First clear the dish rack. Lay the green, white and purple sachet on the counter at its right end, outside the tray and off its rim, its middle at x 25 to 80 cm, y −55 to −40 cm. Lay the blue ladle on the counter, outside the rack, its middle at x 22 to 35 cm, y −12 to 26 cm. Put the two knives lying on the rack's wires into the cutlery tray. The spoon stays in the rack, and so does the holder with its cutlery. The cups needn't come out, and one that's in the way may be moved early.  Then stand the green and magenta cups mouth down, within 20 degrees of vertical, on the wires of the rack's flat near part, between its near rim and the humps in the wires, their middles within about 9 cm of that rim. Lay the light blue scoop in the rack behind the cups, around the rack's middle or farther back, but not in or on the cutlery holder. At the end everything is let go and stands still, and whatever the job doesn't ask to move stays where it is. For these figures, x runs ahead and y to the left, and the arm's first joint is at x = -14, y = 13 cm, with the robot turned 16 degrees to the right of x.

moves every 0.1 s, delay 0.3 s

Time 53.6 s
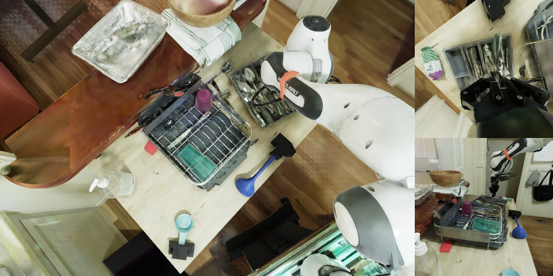C575 R568701354499600495405498470011e582590246

R510520531505488501490
R508523530505489501490
R505518529506490501490
R501516528507492502490
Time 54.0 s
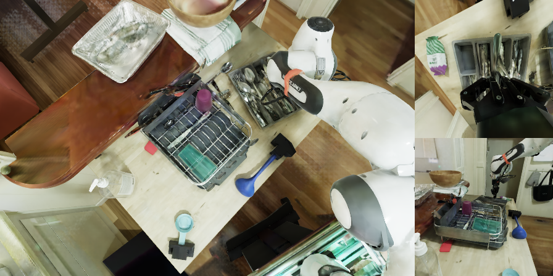C575 R575707358501600495408498461011e584595250

R497512528508493502490
R495509527508494502490
R494506526508494502490
R494501526508494502490
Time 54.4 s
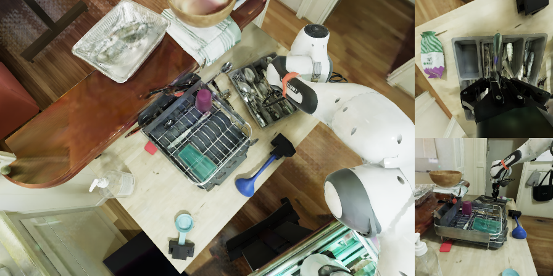C575 R578716358502600492410498457011e584601254

R495499526508494503490
R495498526508494503490
R495501526508494503490
R495503525508494503490
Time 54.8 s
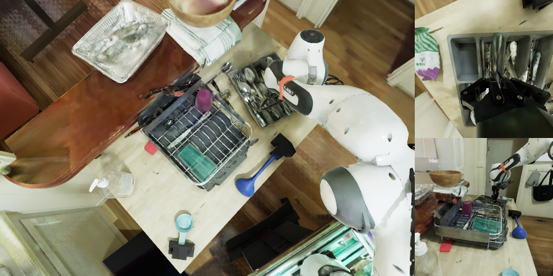C575 R578721359502600492410499457011e584604255

R495505525508494503490
R495504526508495503490
R495502525508495503490
R495502525508495503490
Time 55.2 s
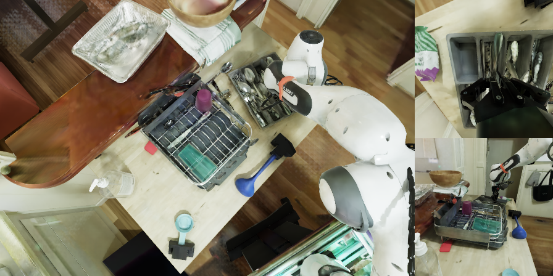C575 R578722359502600492410499456011e584605255

R496502524508495503490
R496502524508495503490
R496502524508495503490
R497501521507496502490
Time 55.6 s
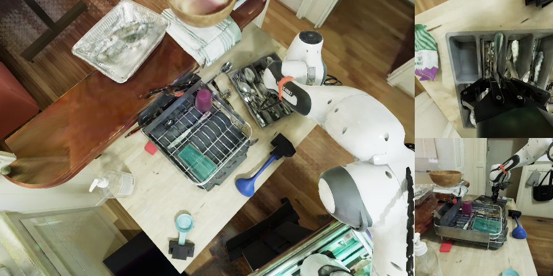C575 R578722359502600492410499456011e584606256

R499499515505497501490
R499494510503498500490
R499491505
R498491501
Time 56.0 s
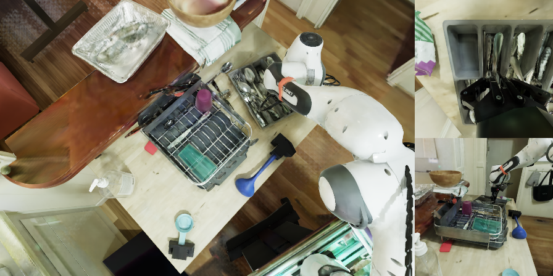C575 R577724363500600498411499454011e585607256

R499494499
R500496496
R500497495
R500497495
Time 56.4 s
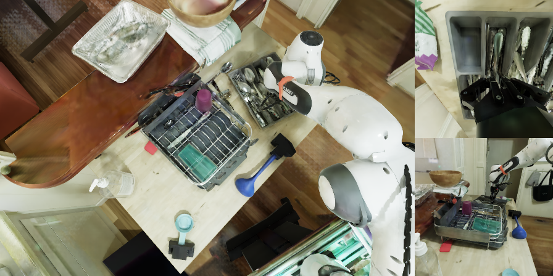C575 R577723366500600500412500452011e586608257

R500497495
R500498495
R500498495
R500499494
R500499494
R500500495
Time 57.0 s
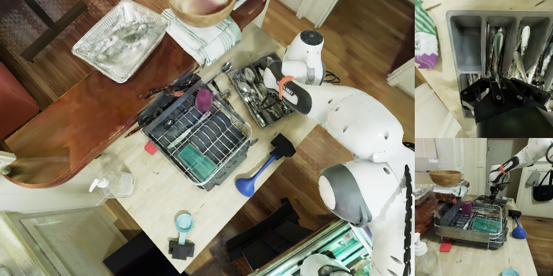C575 R577723366500600501412500452011e586608257

R500500497
hold
hold
hold
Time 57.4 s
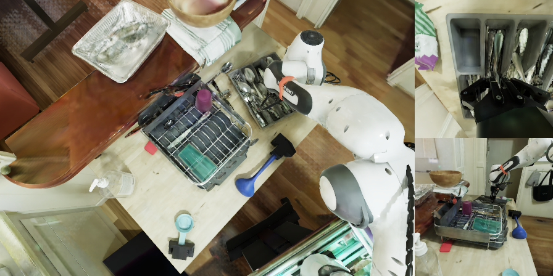C575 R577723365500600500412500452011e586607257

hold
R501500501500500500514
R501500501500500500512
R501500501500500500512
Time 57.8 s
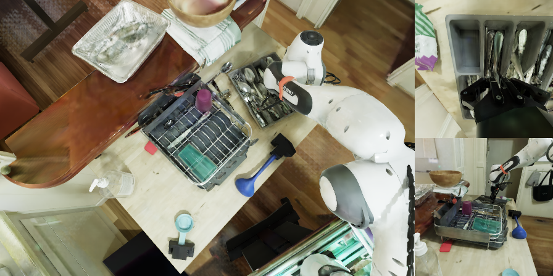C575 R577723365500600499412500452011e586607256

hold
hold
hold
hold
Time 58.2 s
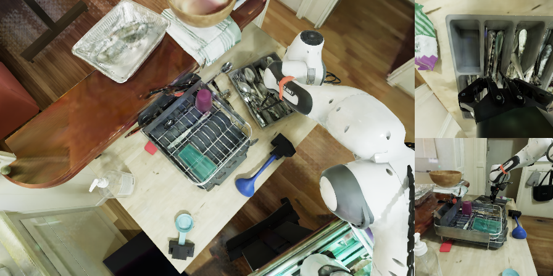C575 R576722365500600499412500452022e586607256

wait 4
R500484501
R500467501
R497445499
R494428496
R486430488500506500500
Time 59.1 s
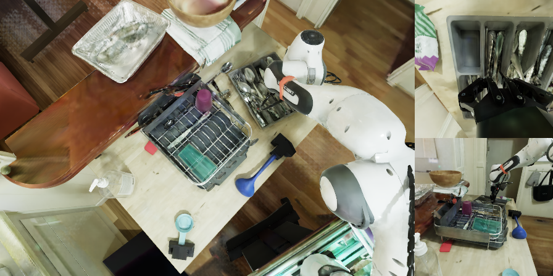C575 R577721365500600499412500452022e586605256

R480440480500513500500
R473457472500520500500
R469470466500523500500
R475482470499519500500
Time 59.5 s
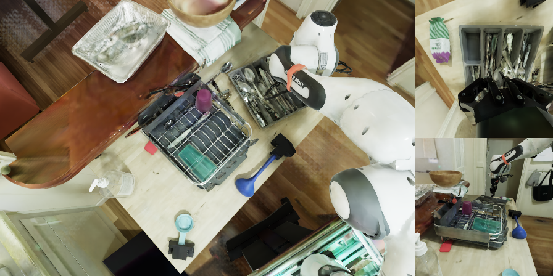C575 R575703366499600500411499454022e586598252

R474485470500520501500
R473484470500522501500
R477486475501520501500
R472485474501520502500
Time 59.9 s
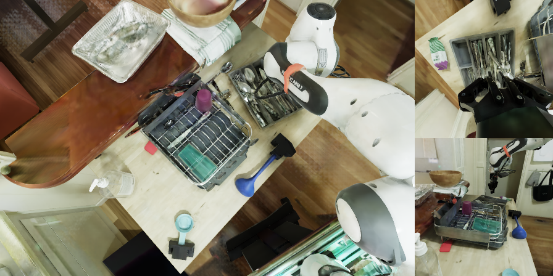C575 R566692358500600499404499472022e582588245

R467484474502522502500
R470487477502520502500
R465488477502520502500
R462489478503521503500
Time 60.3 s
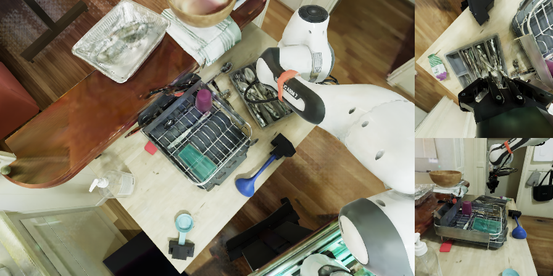C575 R560689351500600498401500488022e579583240

R464490480503520503500
R461492480503519503500
R458492480503519503500
R455493480503519503500
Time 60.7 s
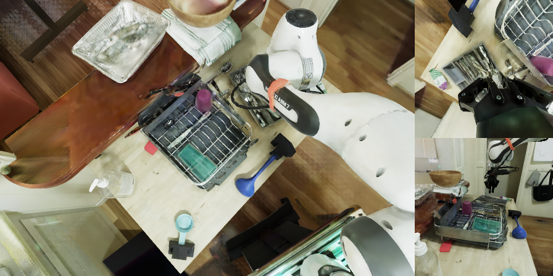C575 R548685344500600499400500509022e576579235

R465495486502515503500
R464496487502514503500
R462497488502515503500
R456498486502517503500
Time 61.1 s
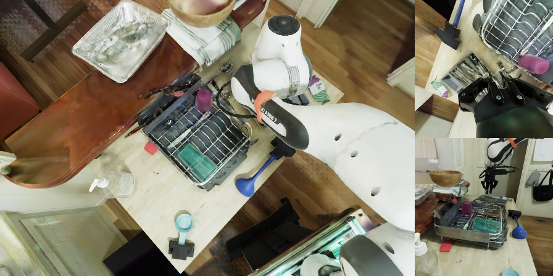C575 R537683338499600499403499524022e573577231

R463498489502513503500
R460498489502513503500
R459498491502514503500
R453499490502516503500
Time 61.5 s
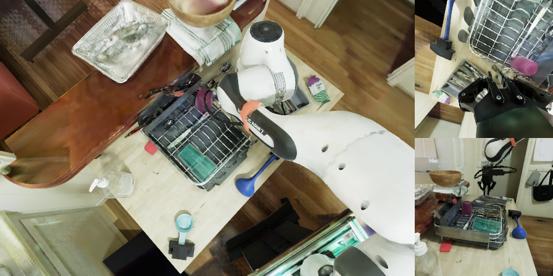C575 R527682333499600500407499536022e570576228

R461499494503513503500
R458499495503513503500
R455499496502514503500
R450500496502516503500
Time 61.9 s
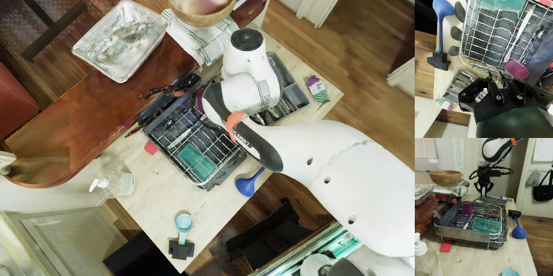C575 R516682328499600500411499546022e567576226

R458501499502513503500
R456506498502514502500
R454509497501515502500
R449511496501517502500
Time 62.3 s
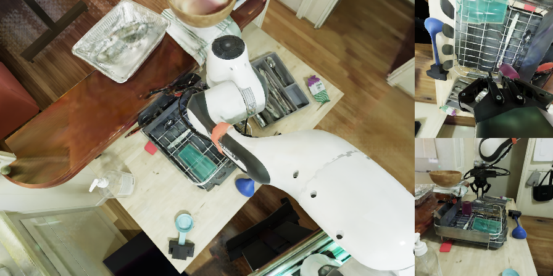C575 R507681324498600501416498555022e564577224

R458509499501514502500
R462519499501511502500
R465528500500509502500
R468531501500507502500
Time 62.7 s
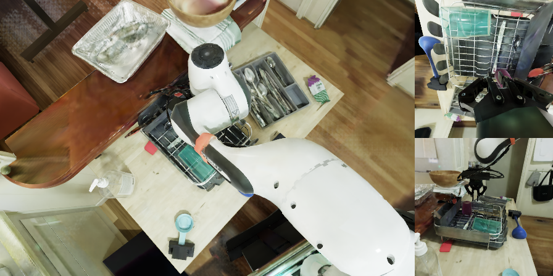C575 R495682320498600503425497566022e559580223

R472537504501506502500
R475538505502504503500
R479536506502503503500
R481532506501503503500
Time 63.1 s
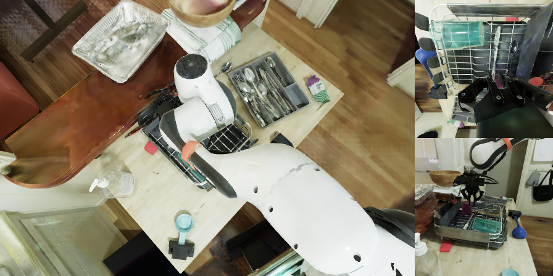C575 R489689318499600502429498570022e555584223

R483523506501503503500
R483519506501503504500
R483516506501503504500
R483515505501503504500
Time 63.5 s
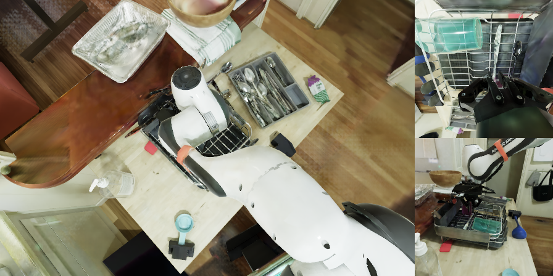C575 R488699317500600502429498570022e552588225

R483515505501502504500
R483515505501502504500
R483515505501502504500
R484515505501502504500
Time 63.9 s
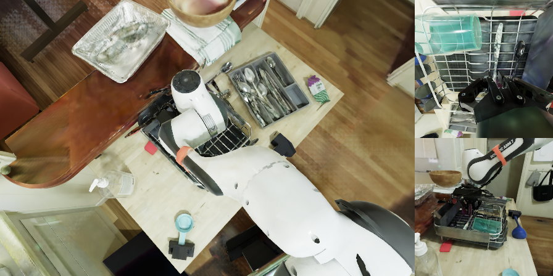C575 R487702317500600502429498571022e551590225

R484512505501503504500
R485509505501503504500
R485507505501503504500
R485505505501502504500
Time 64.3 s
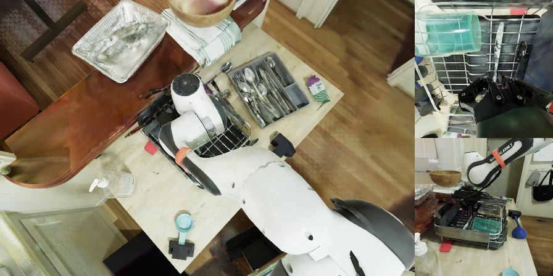C575 R487705317500600503429498570022e550591226

R485505505501502504500
R485505505501502504500
R488505504501502503500
R492504503
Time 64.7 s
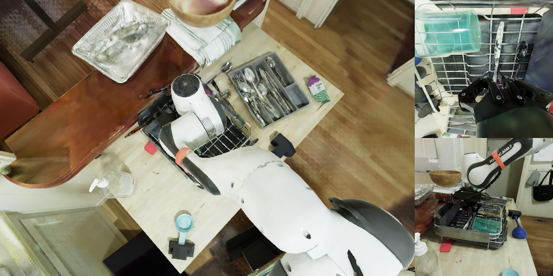C575 R486705317499600503429497571022e550592226

R496502503
R499500502
hold
R501499500
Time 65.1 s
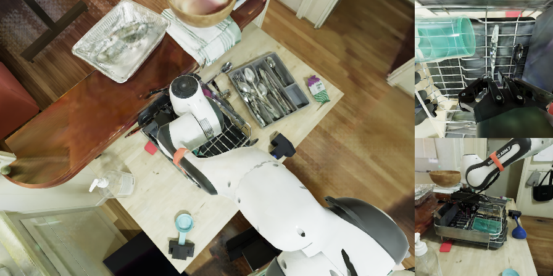C575 R483707318497600504431495572022e549593226

hold
R501499498
R501499498
R501499498
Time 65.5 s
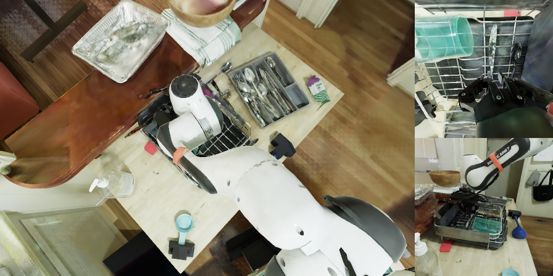C575 R483707319496600504431495572022e549594227

R501499499
R502499499
R502499499
R502507498
R502513498
R503518498
R503521498
R503520499
R502517499
R501513499
